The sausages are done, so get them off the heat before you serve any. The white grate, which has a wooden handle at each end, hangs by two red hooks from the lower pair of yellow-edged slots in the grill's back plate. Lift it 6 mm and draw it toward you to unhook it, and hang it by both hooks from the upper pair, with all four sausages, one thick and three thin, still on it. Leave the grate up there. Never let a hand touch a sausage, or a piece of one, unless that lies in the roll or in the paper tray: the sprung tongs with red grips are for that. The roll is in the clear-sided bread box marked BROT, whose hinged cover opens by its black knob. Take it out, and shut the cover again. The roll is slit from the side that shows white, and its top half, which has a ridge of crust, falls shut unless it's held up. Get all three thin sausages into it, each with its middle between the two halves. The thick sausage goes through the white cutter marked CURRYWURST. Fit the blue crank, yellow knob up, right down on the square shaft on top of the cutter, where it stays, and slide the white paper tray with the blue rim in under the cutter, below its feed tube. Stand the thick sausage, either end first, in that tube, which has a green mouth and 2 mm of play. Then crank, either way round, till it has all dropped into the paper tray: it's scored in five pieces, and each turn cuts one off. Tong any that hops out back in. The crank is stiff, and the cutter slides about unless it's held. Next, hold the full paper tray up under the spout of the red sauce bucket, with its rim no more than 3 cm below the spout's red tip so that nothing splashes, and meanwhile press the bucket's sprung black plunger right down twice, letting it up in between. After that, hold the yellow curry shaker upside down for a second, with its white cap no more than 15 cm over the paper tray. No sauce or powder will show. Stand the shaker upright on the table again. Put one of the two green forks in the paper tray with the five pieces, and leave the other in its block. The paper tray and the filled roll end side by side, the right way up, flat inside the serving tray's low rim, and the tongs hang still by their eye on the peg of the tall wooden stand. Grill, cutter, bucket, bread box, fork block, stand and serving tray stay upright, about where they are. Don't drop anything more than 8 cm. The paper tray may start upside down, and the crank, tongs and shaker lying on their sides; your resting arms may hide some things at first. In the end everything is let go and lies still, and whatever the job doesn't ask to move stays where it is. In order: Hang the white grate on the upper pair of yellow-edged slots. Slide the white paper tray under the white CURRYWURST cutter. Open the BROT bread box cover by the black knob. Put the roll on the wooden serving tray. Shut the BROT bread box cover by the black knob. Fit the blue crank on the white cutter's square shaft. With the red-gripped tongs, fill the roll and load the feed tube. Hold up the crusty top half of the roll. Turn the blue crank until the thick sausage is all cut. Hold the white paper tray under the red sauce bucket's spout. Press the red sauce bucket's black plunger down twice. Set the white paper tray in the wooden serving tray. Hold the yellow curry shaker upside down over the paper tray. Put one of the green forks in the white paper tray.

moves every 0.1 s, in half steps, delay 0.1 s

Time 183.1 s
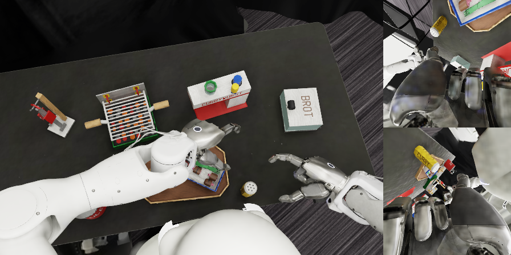C573 R561733285415549482519498402091e639663221 L525727305548587487529499596092e420668256

hold
hold
hold
hold
hold
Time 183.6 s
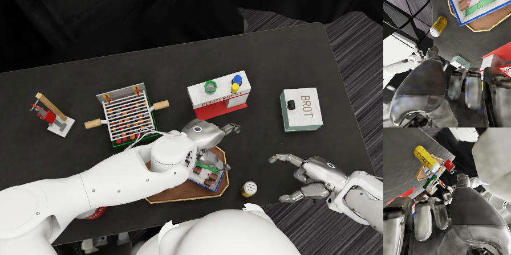C573 R561733285415549482519498402091e639663221 L525727305548587487529499596092e420668256

hold
hold
hold
hold
hold
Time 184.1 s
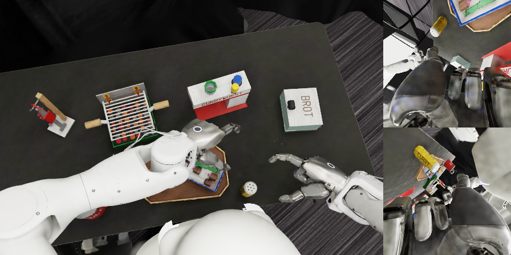C573 R561733285415549482519498402091e639663221 L525727305548587487529499596092e420668256

done
